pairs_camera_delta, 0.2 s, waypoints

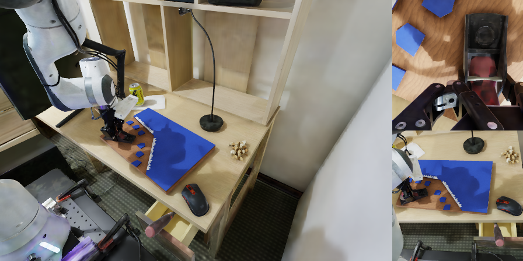R -351 23 867, 1 76 65, -21 64 -74, 47. Camera 616, -1 -76 -65

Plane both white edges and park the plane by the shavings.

position x=+2 y=-17 z=-15 rotation rx=+0.0 ry=+0.4 rz=+0.5 grip=-40
